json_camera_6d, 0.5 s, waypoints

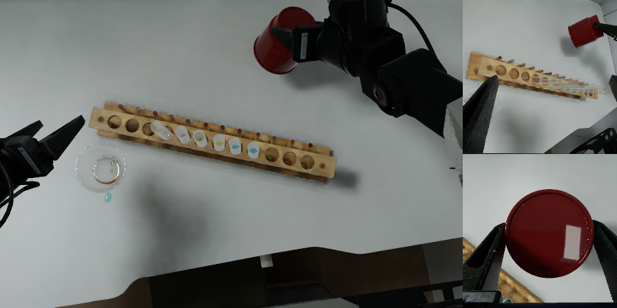R 102 -196 830, -47 -42 78, 88 -22 41, 70. L -227 -35 686, 49 -63 61, 76 -3 -65, 94. Camera 935, 0 -17 -99
{"right": {"position": [0.102, -0.196, 0.830], "rotation": [0.007, -0.880, -0.475, 0.884, -0.217, 0.414], "gripper": 0.070}, "left": {"position": [-0.227, -0.035, 0.686], "rotation": [-0.428, -0.778, -0.459, 0.760, -0.035, -0.650], "gripper": 0.094}}

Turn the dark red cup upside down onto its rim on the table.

{"right": {"position": [0.126, -0.189, 0.868], "rotation": [-0.319, -0.746, -0.585, 0.888, -0.450, 0.089], "gripper": 0.055}, "left": {"position": [-0.235, -0.029, 0.685], "rotation": [-0.406, -0.771, -0.492, 0.784, -0.016, -0.621], "gripper": 0.095}}
